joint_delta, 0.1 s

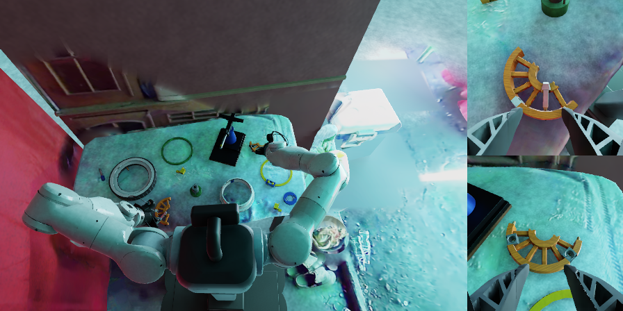R joints 6 -50 -48 -80 125 6 -19, 576 -248 79, 60 7 -80, 11 -99 0, 41. L joints -53 -36 116 -126 -77 -5 5, 252 296 74, 29 -30 -91, -72 -69 -1, 44. Camera -169 -33 1320, 50 -3 -86, -5 -100 0

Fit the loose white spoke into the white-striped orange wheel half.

R500500500500500500500499 L543482404497432606514501
